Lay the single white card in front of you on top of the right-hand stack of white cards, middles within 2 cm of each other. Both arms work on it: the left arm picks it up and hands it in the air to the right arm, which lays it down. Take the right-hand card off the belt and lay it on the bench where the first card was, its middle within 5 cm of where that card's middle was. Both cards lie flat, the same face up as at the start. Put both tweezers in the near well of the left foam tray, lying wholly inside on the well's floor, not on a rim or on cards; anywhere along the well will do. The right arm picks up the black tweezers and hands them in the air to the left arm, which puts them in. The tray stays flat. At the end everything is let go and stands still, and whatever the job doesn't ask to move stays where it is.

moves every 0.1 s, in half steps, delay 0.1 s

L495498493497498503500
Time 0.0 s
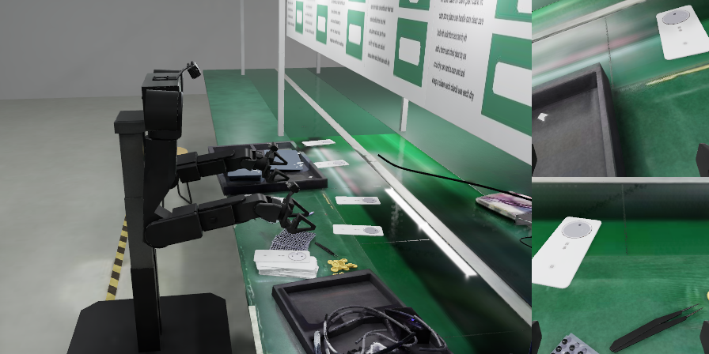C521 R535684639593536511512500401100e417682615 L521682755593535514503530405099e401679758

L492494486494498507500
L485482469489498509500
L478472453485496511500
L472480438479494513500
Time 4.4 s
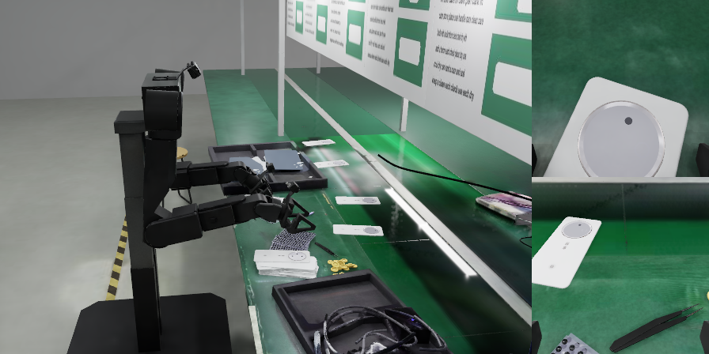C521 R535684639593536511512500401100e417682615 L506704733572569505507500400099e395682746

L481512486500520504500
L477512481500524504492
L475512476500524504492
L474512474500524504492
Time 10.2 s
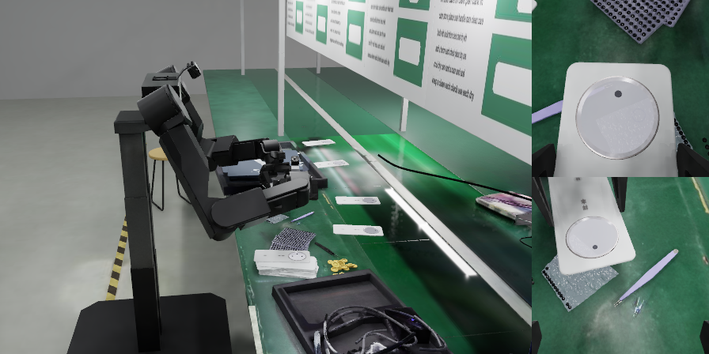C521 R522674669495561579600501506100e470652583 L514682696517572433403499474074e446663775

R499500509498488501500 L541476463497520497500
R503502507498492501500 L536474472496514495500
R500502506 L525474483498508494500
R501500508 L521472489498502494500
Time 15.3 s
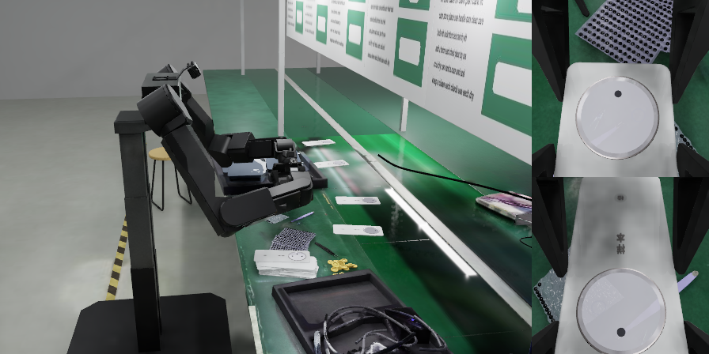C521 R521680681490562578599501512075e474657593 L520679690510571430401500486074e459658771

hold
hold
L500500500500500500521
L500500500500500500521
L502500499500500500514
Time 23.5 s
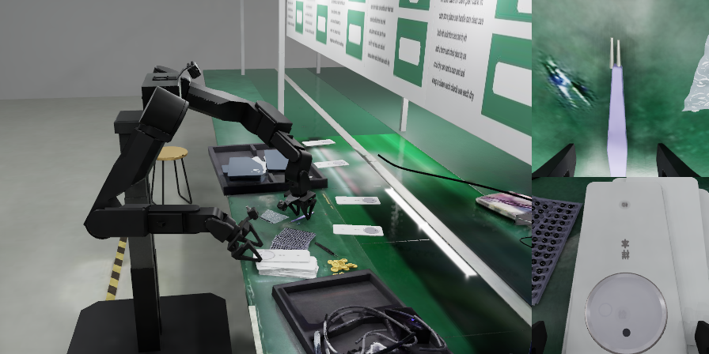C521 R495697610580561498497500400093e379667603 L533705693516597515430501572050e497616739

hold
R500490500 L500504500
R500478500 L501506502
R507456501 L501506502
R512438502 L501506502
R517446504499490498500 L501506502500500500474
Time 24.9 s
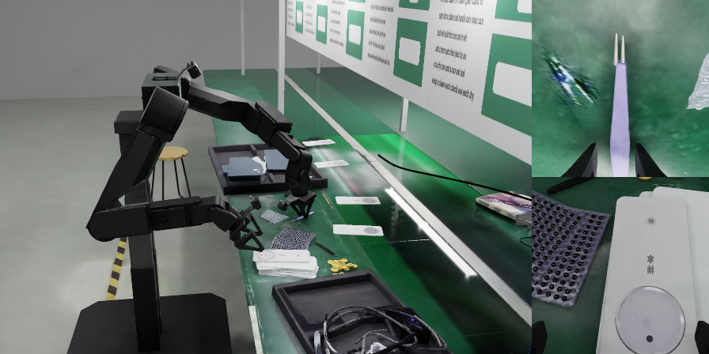C521 R496690615576565507505504400093e382667599 L533705693517597515430501572023e497616738

R501488493 L497504499
R501476493 L500508500
R506454498 L498506501
R509440501 L500506500
R519446505499490498500 L500506500500500500492
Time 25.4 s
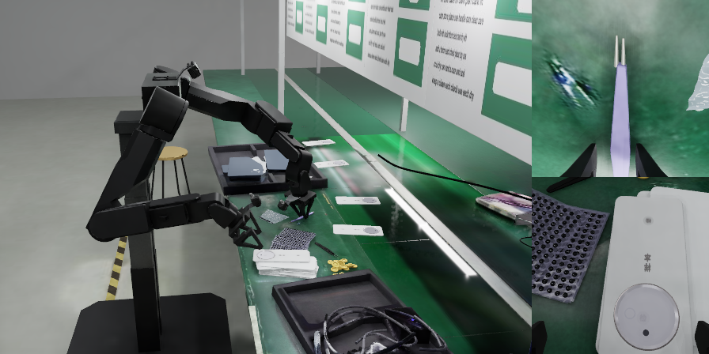C521 R495686614574567506505503400093e384667596 L533705693516598514430501572024e497616738

R523460508499478503500 L500506500500500500492
R527480502495468509493 L500506500500498500485
R529488501494464511493 L501506497499498498490
R537498500490462513492 L499506498
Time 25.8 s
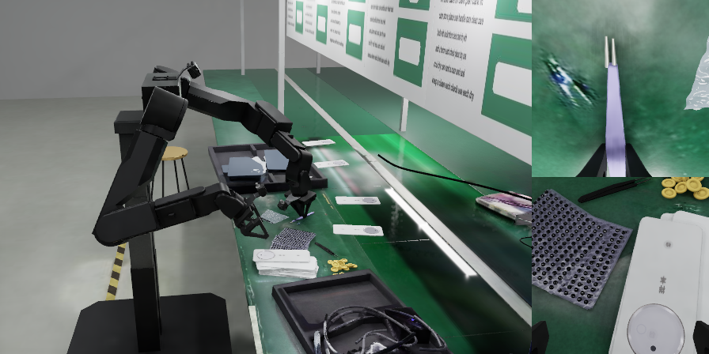C521 R499680617567571521526504403086e394664585 L533705693516598514430501572011e497615738

R538506503489460515500 L499506498
R539510510490458517494 L496506500
R540508507490458517500 L496506500
R539510505487458516494 L496498500
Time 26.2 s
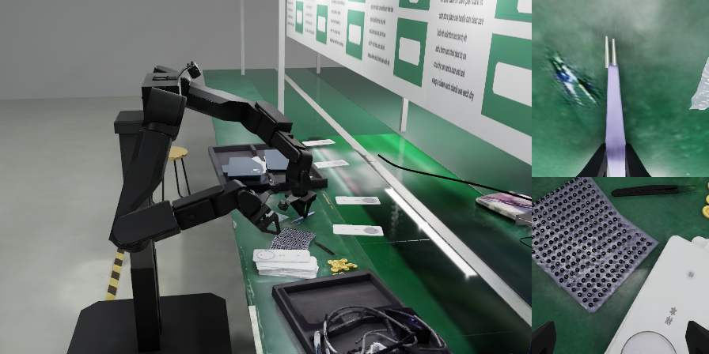C521 R505680620550579535554503416079e411658571 L533705693516598514430501572011e497616738

R540510503487460514500 L496490500
R539512505487460514494 L498462501
R539512505484460513500e607444461 L500434500
R541510504484458513494e610438467 L504404498
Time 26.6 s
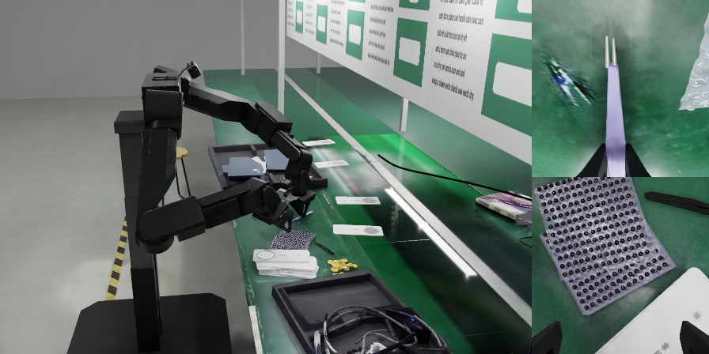C521 R512681623531586541577502436071e431651563 L531702692514598515429499571011e498613740

R539510499479458513500 L515380509498502494490
R542510502480462510494 L512394528499496492490
R539512510484460509500e600454506 L499420539500490494490e501432554
R539510510484460509494e601448507 L478452572499476498490e490448578
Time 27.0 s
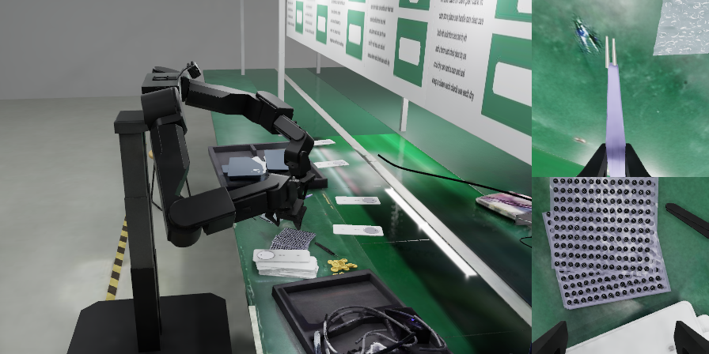C521 R517682625515592537592501460065e448643561 L531686694514598515427500568011e498606747

R539508499477460507500 L471464601505466496490
R543508504480460504494 L456476627504456498490
R540510513483460505500e588462533 L442482635502452499490
R539510525484460504494e591458540 L439478634501452497490
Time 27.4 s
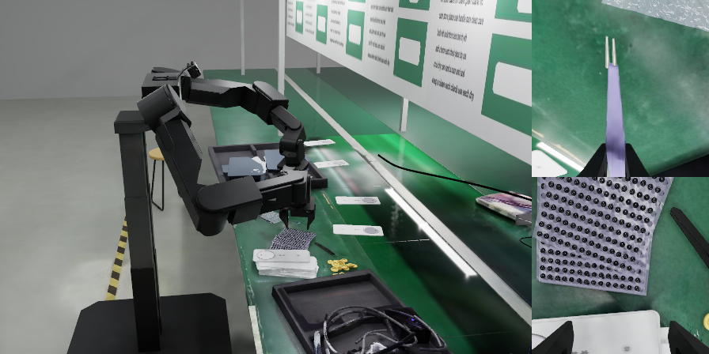C521 R525683625501597524600501494057e467633565 L523682716508598520407500538011e492600768

R540506518481458501500 L437476633500452500490
R540508518482460499494 L435478629500452500490e428454613
R540512522482458499500 L434480627500452500490e422450604
R537510521483460496495e567468550 L434474632502454499490
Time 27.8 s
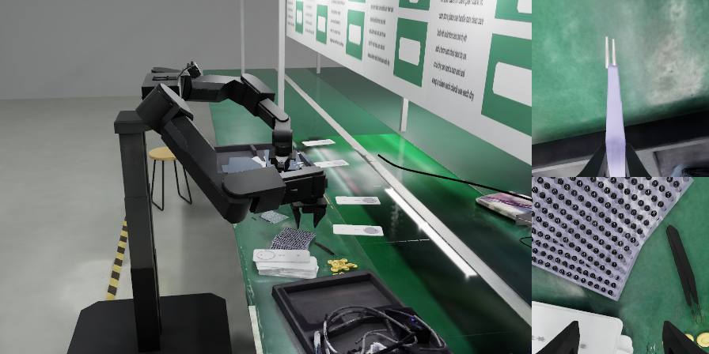C521 R531684627496599511597501526049e481627572 L512680742500598522400500500011e478597791

R540506518485464495500e559466547 L437476629499450498490
R531502511485468495500 L433480630500448500490
R527508517490474496500 L436482627500448500490e395466575
R517508519494480496500 L435486625500448500490e393466565
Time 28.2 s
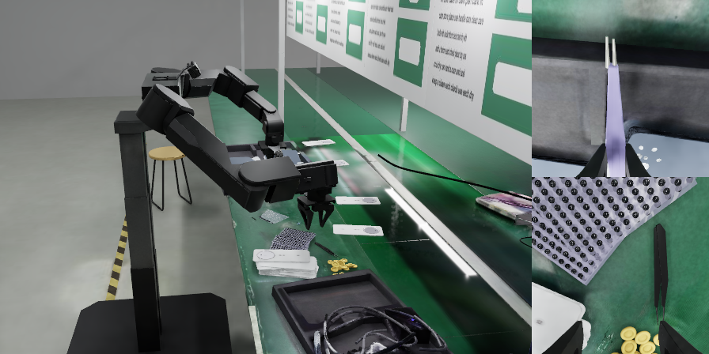C521 R537686629498600500588502548047e490623579 L500678768491597521407499462011e459592807

R514500513497486497500 L437484629502448499490
R517496510496490495500 L437488629499448498490
R512500512497492497500 L440490631499448498490
R508506514 L443494637501446497490
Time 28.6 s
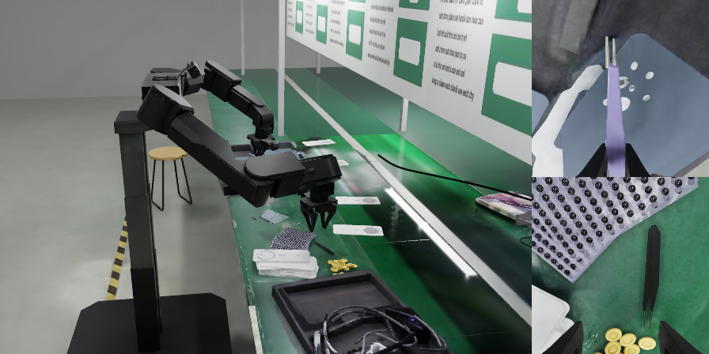C521 R539687628499600498586502552047e493621582 L488678792484597516426498433011e439588817

R508506518 L445496643503444497490
R511504517 L441498642502444499490
R511506515e516478513 L439500643502444499490
R512508512e518472512 L439502645502444499490
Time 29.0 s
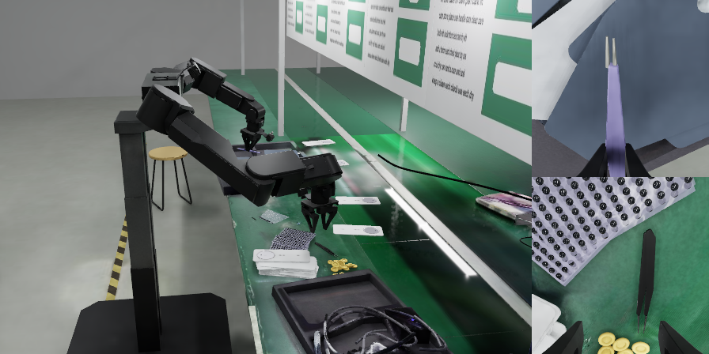C521 R540689631498600499585502553047e494621583 L478678818480598509455499411011e424586821

R512504502 L435502645502444499490
R512506503 L432506643503446501490
R508514503 L431504640503446503490
R506514510e517474515 L440506621503452503490
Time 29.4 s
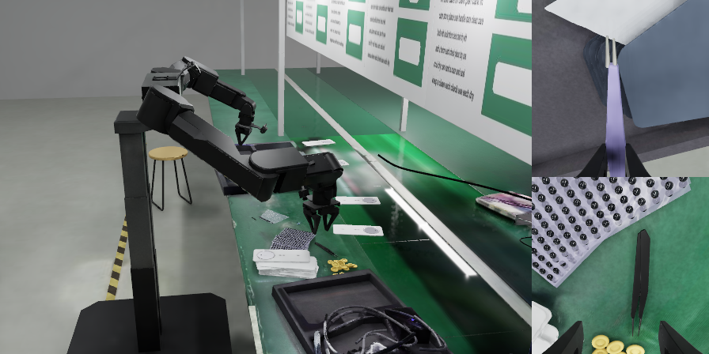C521 R542690630500600497584502554047e496617585 L467679843478598501489498401011e419586822

R506514515e520466516 L448508602504460500490
R510506502 L464526565503466501490
R514504503 L475542539503470503490
R510512502 L494548511502482504490
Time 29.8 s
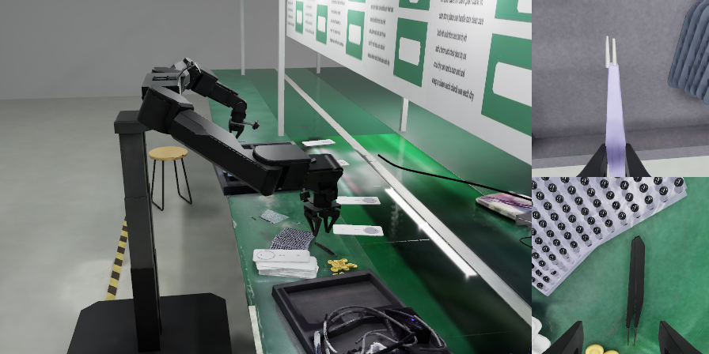C521 R542692631499600498585502553047e499613587 L459684857478598497515500401011e420589822

R508512510e517476519 L504540498498488501490e521528498
R505508511e516476517 L500520500500494500490e504518500
R504498505 L499504503
R506496508 L505492502
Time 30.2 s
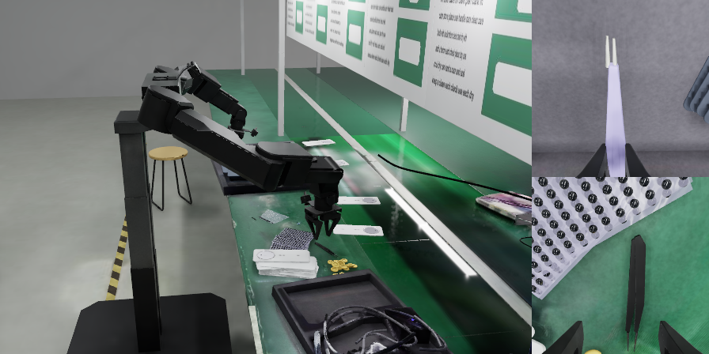C521 R543694631499600497584502554047e500611588 L458690857477597495520500402011e424593822

R504498509 L505492502
R505498511 L505492502
R505498511 L505492502
R504498509 L507494501
R504496505 L508494499
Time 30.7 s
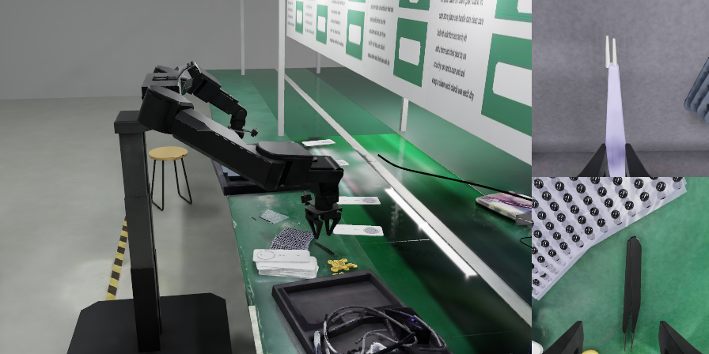C521 R543694632499600498584502554047e500611588 L459690857477597495520500402011e424593822

L506496500
L506498498
hold
hold
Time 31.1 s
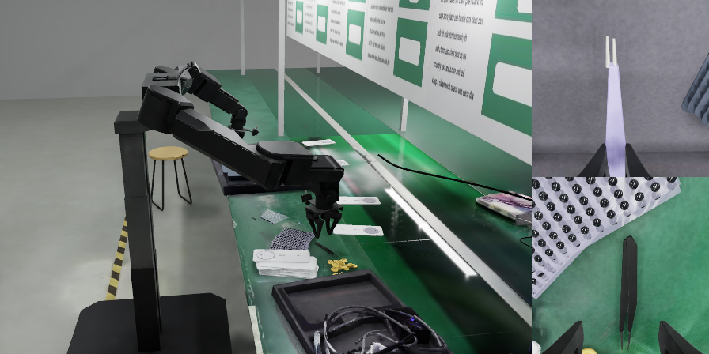C521 R544694632500600498584502554047e501611589 L459689857478597495520500402011e424593822

R500512504 L500510500
R502522506 L501520502
R500534504500502500500 L495534504
R497540503 L493548503
R490536498e508500514 L488538498500500506490
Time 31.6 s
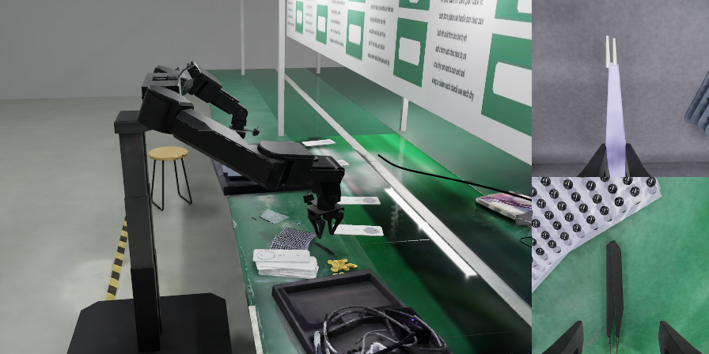C521 R546696634501600499585499553047e501612591 L461692858481598495520499402011e426594821

R490530496e508494514 L484530503500498506490
R491520495 L484528504
R506512498 L484534503500498506490
R503514497 L486532497
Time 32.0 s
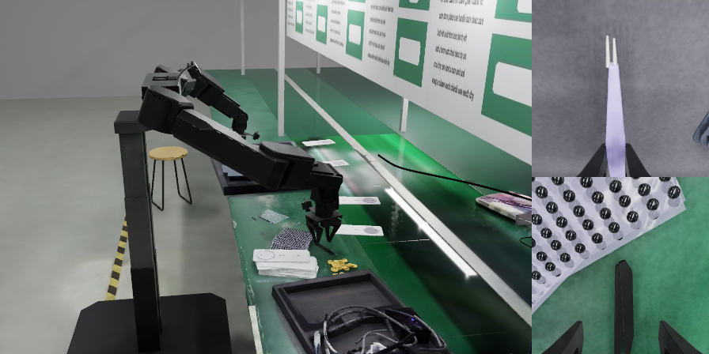C521 R544701634500600499585501553047e502612593 L461697858480598496521500402011e430598820

R498518494 L488528498
R495520493 L485528500
R496520495 L485522500500500504520
R494522496e505500511 L484516498500500504520
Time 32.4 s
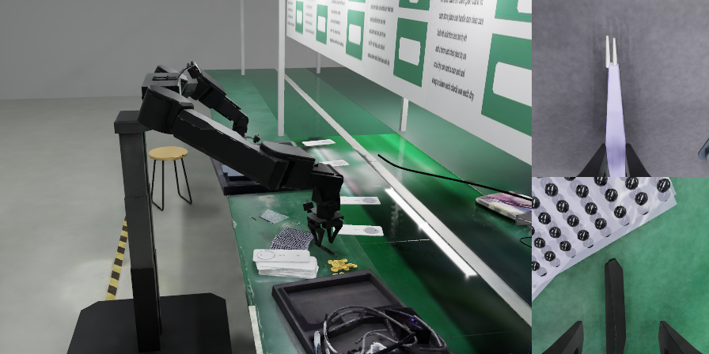C521 R545702634501600499585500553047e503613594 L462699858480598496521500402011e432600820

R491524495e505500511 L487510499500500504517
R491522493 L485510500
R497512497 L485510500
R495512498 L487510499
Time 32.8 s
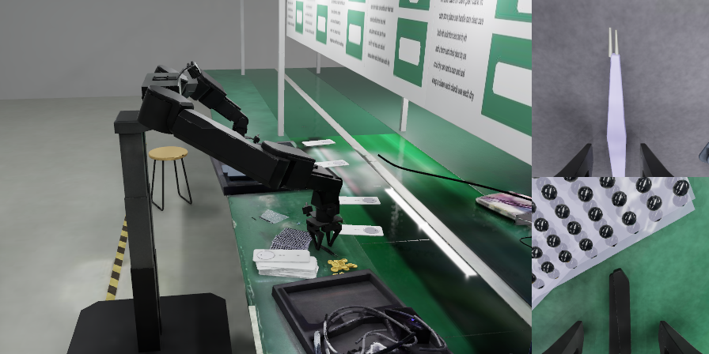C521 R545705634500600499585501553046e503613595 L461700858480598496520500402029e432600820

R496508500 L490510498
R497508499 L495506498
R497508499 L497504499
R497508499
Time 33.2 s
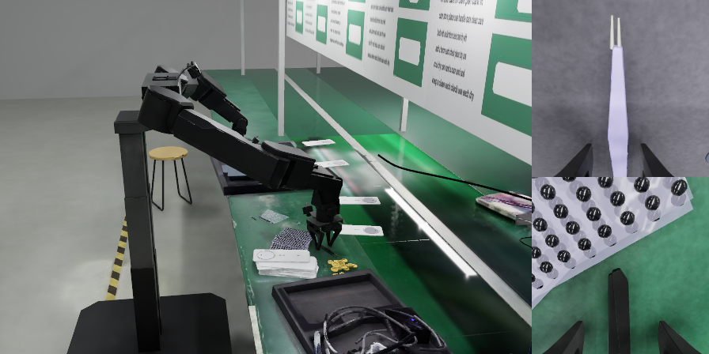C521 R545705634500600499585501553046e503612595 L460701858478598496520500402029e432601819

R497508499
R497508499
R496508500
R497508499
R497508499
R497508499
R496508500
R496508500498502501473 L500486500
R497508499498502501473 L500472500
R491508499502502504471 L502444499
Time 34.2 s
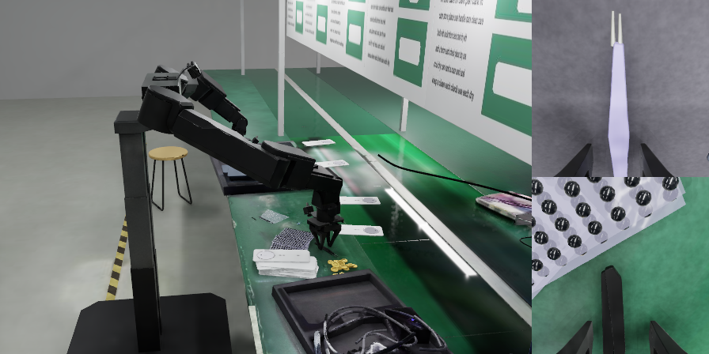C521 R546705634501600498585500552017e503613595 L459701857477597495521500402029e431599820

R492508497499500503488 L507418501
R491508495499500503493 L510400498500498494500
R491508495499500503494 L514398487500500494500
R491506495499500503494 L532416458495502489500
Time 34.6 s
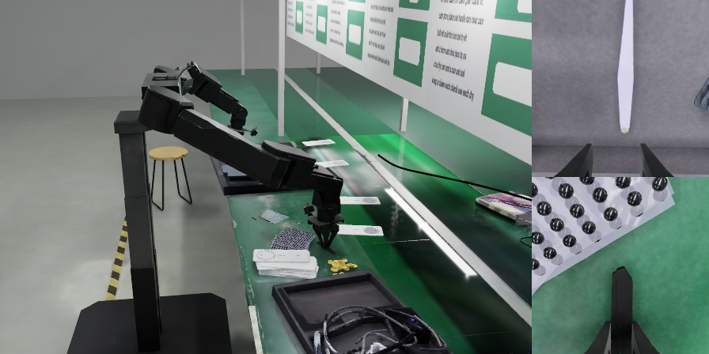C521 R546705634502600499585499552013e504613595 L458684858474596496522502402029e423592822

R491506495 L539438438490502487500
R490498498500504506490 L549462406486504487505
R488492498504508509490 L559474386487502484505
R496474506510514513490 L563478365485504485506
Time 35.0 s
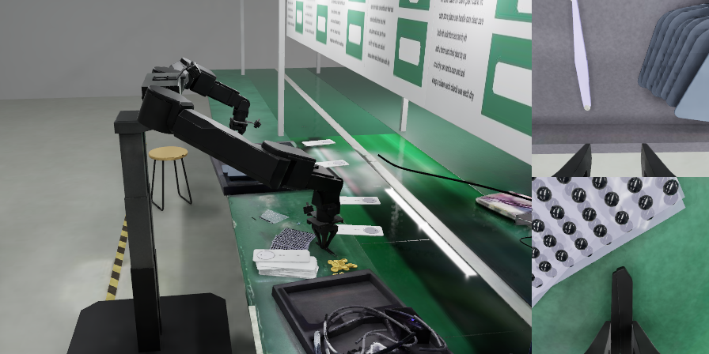C521 R544705634497600499586503550013e504612595 L465678844479597490525495403033e416587822

R500460511514520518490e508476503 L563478356483504485500
R512438512515526520490 L565474355483504485505
R520420511516530522490 L567474355483504485500
R528412525520536522490 L569474354484506483505
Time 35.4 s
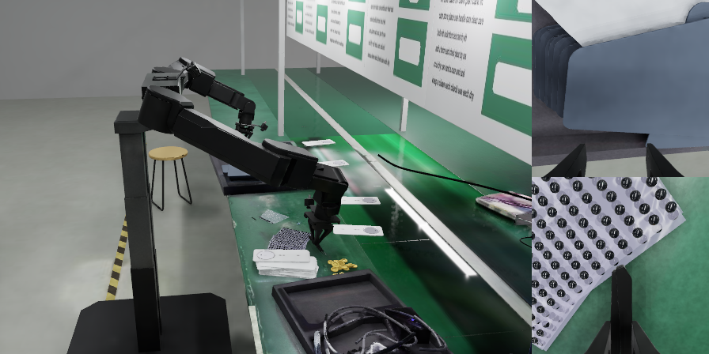C521 R538698636476596511591519537013e505610597 L474676820486597479529484406038e416587822

R526416530521538524490 L573474348484508483500e530518498
R523432534517534525490e526448547 L566474353485506485505e533522497
R517446536514534529490e528448562 L555484357484504487500
R512458545510532528490 L541486376481504486500
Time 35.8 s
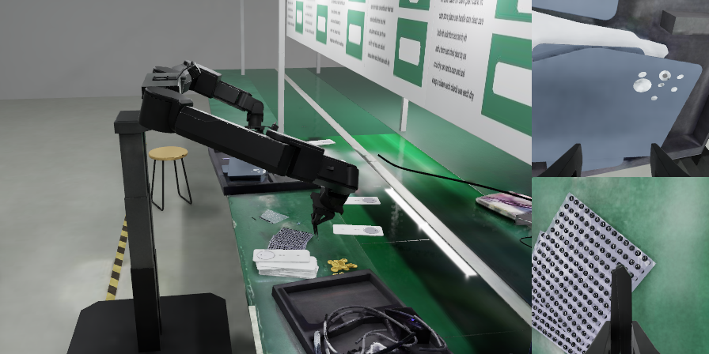C521 R537686645461585535592534519013e507605601 L486673797495596471528474408043e421589822

R510468550509530527490 L540480394478502483500
R505474552510530528490 L535484403469498478500
R502476556510530528490e508506534 L539486397461496473500
R498476557510528528490e495518489 L537486393458494472500e504544498
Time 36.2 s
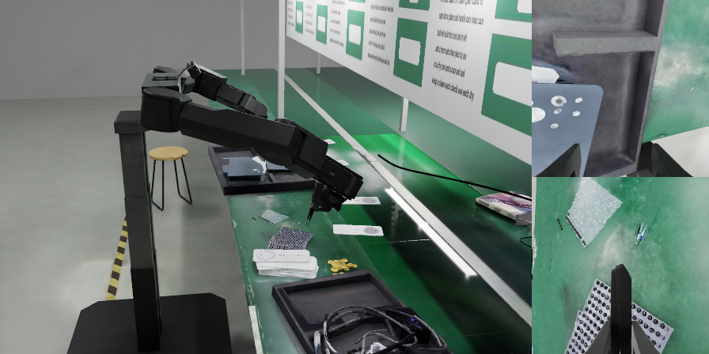C521 R538680658453568556583556500013e511605612 L496672774511586450525449418043e427594821

R487466573523530534490 L540486390458494472500e505556496
R475472575527532539490 L541484385455494471500
R480462576532540541490 L541480385455494469500
R487444583535538537490 L540480390456494468500
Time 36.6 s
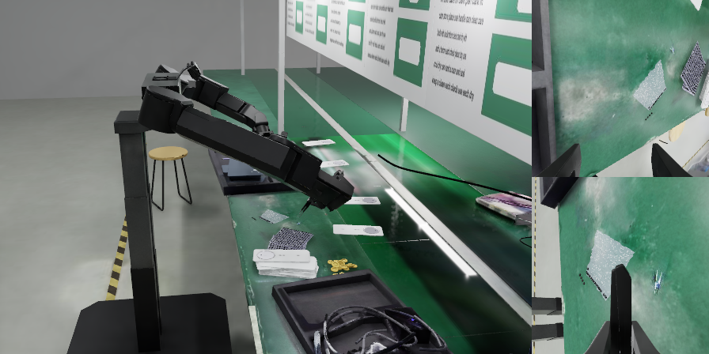C521 R535679673455548575564576489013e506615605 L505669752531562428516422440043e429606819

R488438585533532532490 L537486393458492472500e511602476
R490446580528532530490 L541486392453490472500
R487448573526530530490 L545482394455490469500
R484454565523528529490e459566480 L546488409461490473500
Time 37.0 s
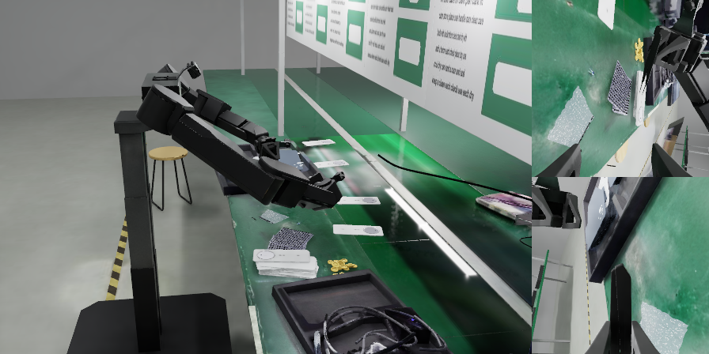C521 R533673689467523592539591491013e499629598 L513666729545527415501405470043e433625813

R488454564525528529490 L544492414463490474500e511626433
R488454559523522523490 L538494430467490479500e498622429
R493454551519518518490 L534492442468490485500
R494454544515512511490 L527494467484494487500
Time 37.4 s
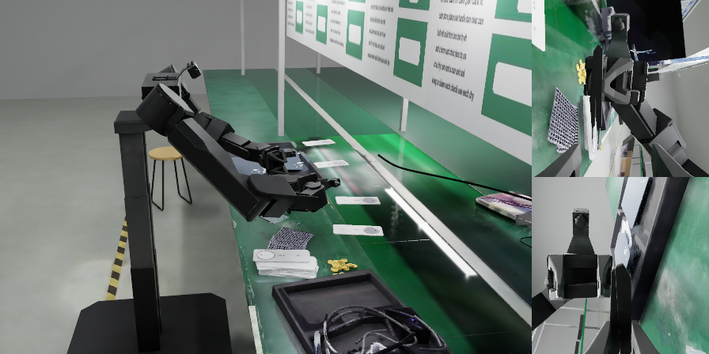C521 R531671697484509598519598495013e491640596 L518665712550498414488401495043e436645801

R494458533513508505490 L527492487491492489500e494548461
R501468517509504501490e485524506 L515496500495494493500e485534476
R504472509e489516505 L508496499496496500500
R506476508 L505496507
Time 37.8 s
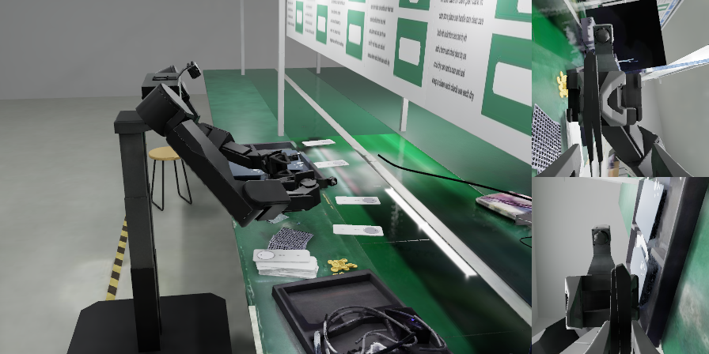C521 R530669701488503599515599499013e489644596 L521665710553492416483401499043e436652795

R507476506 L506492508
R507476506 L506492508
R507476506 L505492507
R504480505 L505492507
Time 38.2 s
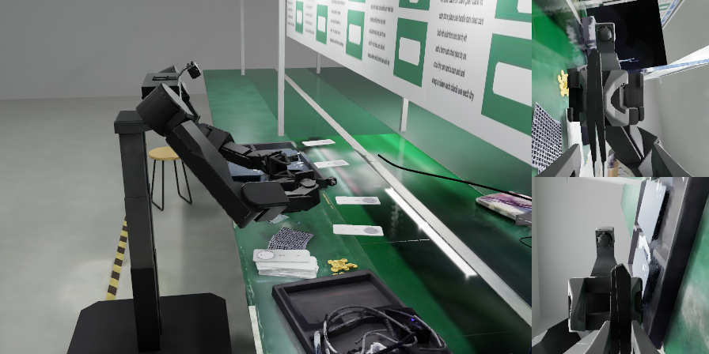C521 R530668701488502599515599500013e488646597 L521665709553492416484401499043e436652795

R504486505 L504492505
R503490503 L502496504
R503494501 L502496504
L502496504
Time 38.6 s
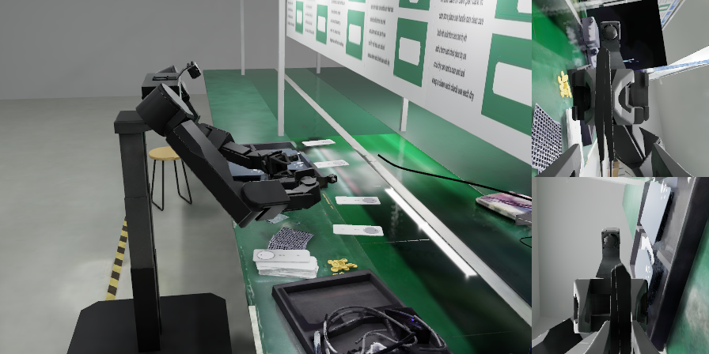C521 R530666702488502599516599500012e488645597 L521665710554492416484401499043e436652795

L502496504
hold
hold
hold
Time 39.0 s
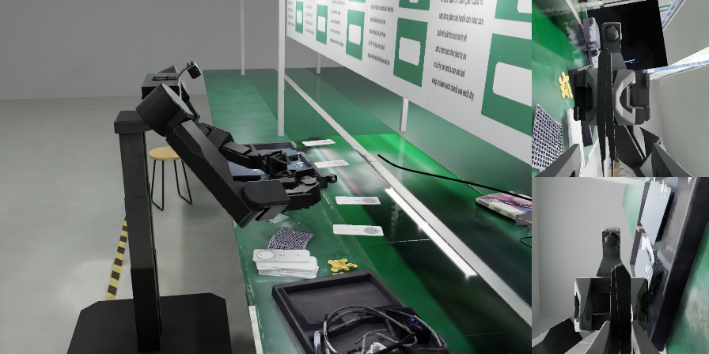C521 R530666702488502599516599500012e488645597 L522665710554493416484401498043e436653795

L503500492
L504502483
L501504467e498532470
L499506457e495540463
L499500461491500499500
L489516468
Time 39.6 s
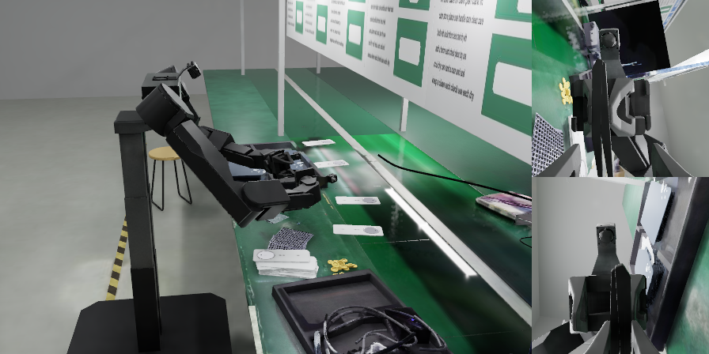C521 R530666702488502599516599500012e488645597 L524664706554493416482402497043e436655792

L491516473
L491512469e489530470
L490514467e488534466
L493510477495500504500
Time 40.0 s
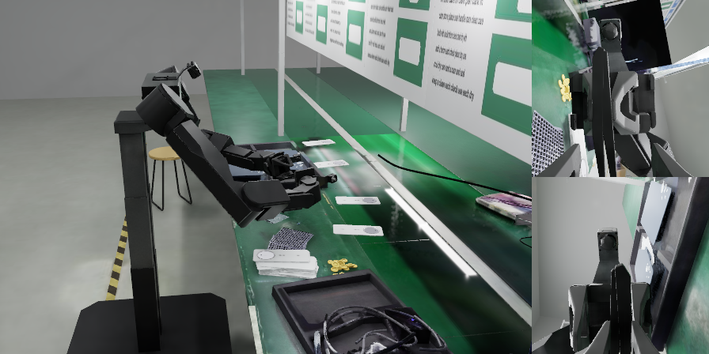C521 R530666702488502599516599500012e488645597 L524665703554492416481402497043e436658789

L493510479
L495508478
L493508473e491526469
L492506475e490526472
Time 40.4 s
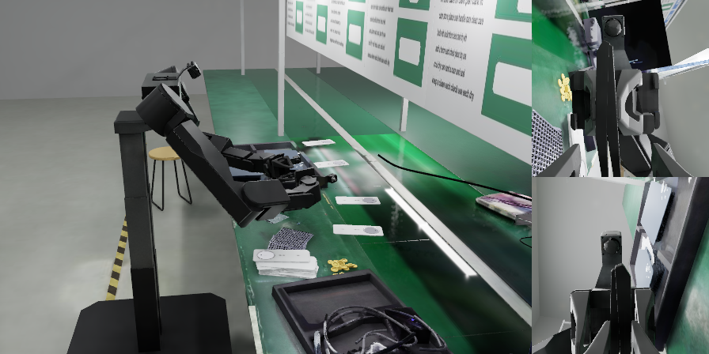C521 R530666702488502599516599500012e488645597 L524666702554494416482402496043e435660787

L493504483493500503500
L492510490
L492508490
L491508489
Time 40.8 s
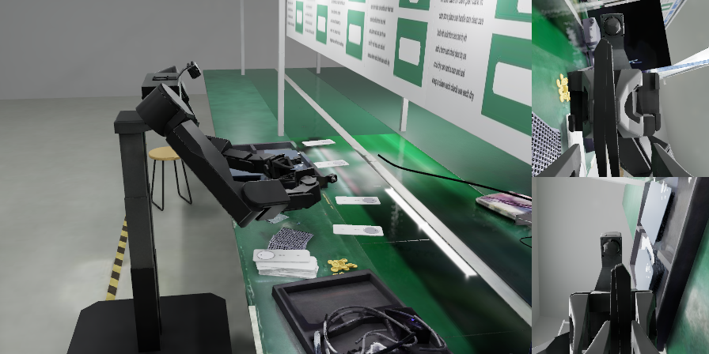C521 R530666702488502599516599500012e488645597 L524666700554493416482402497043e435662784

L491508489
L494506490
L497502493
hold
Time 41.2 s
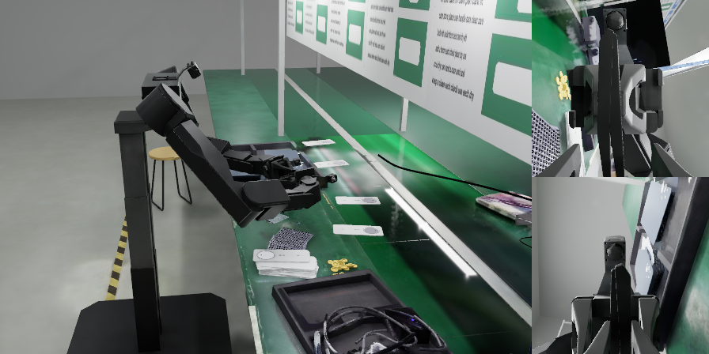C521 R530666702488502599516599500012e488645597 L523667699554493416483401498043e434663784

hold
hold
L497502499500502500463
L498502501500502500463
L500502500500500500476
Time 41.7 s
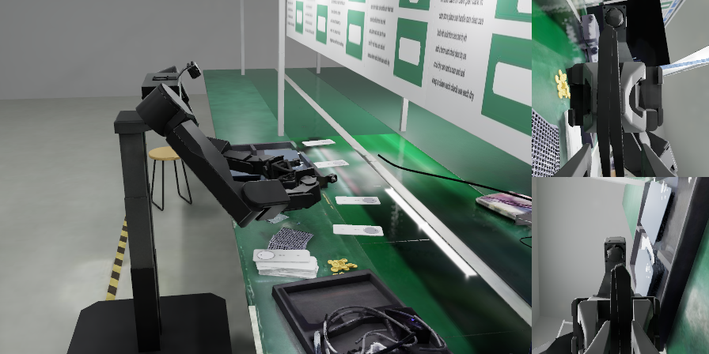C521 R530666702487501599517599501013e488645597 L523667699554493416483401498013e434663784

L500498500499500498494
L500498500499500498494
L500500500500500500494
hold
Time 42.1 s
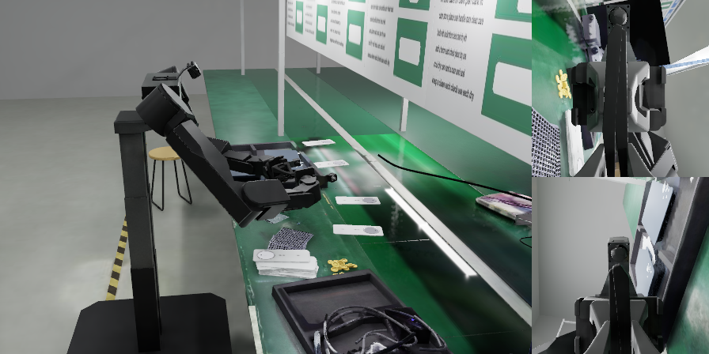C521 R530666702487501599517599501013e488645597 L523667699554493416483401498013e434663784

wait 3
R500502500498500501528
R500502500498500501528
R500498500500500500523
hold
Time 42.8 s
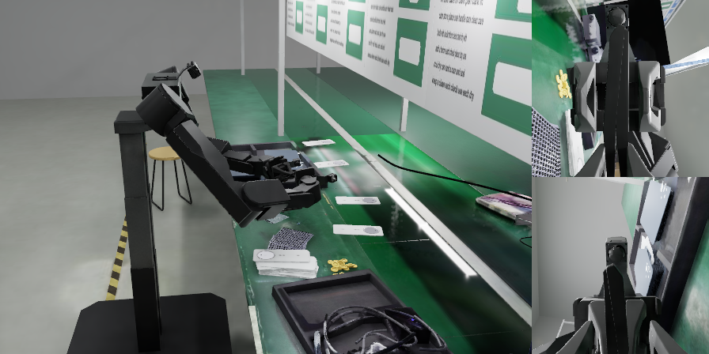C521 R530666702487502599516599500039e488645597 L523667699554493416483401498012e434663784

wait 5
L499498513
R501498497 L496498528
R503498486e480522498 L490502558504498500490
R504498474e471530493 L483508588512496502490e451480544
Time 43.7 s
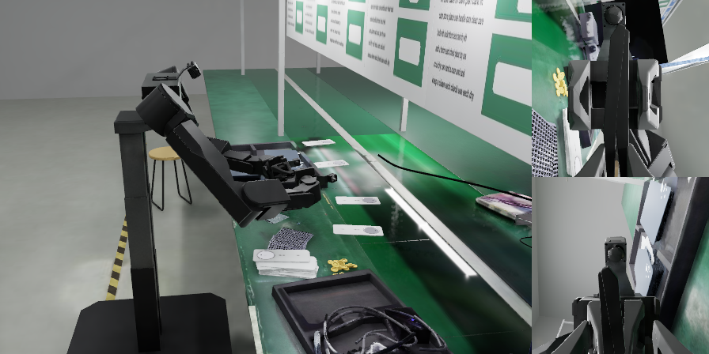C521 R531666701486504599517598498039e488646597 L522667702553492415483401498012e431661787

R511498465503504501500 L465514617524494505490e428462567
R503514466496502502500 L452510622529494507490
R515518468486506497506e478512483 L441504633538496508490
R525520466476512495506e477512481 L442502640538496508490
